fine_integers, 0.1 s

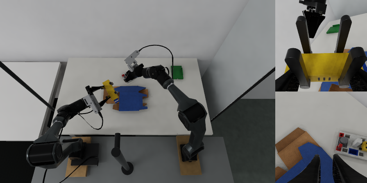R 396 40 209, 39 52 -76, 78 -62 -2, 20. L 264 163 216, 63 -75 -22, -75 -50 -44, 68. Camera -160 -27 1014, 48 1 -88, 3 -100 0
39606,3986,20932,-24172,-11570,-8725,1989,26362,16282,21557,17836,-14098,17799,6757

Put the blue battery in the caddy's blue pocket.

36522,4521,23921,-22626,-12174,-9125,1933,26303,16234,20879,18256,-12555,16764,4026
